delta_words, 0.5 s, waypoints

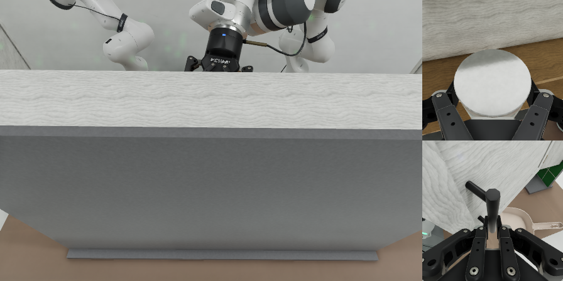R -660 523 685, 71 65 -26, -34 0 -94, 16. L 3 381 374, -21 52 -83, -97 -1 24, 77. Camera 879, 1 80 60, 100 -1 0

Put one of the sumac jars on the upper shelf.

R right 3 up 2 near 5 tipright 1 close 15 L left 6 down 3 near 74 cw 1 close 41
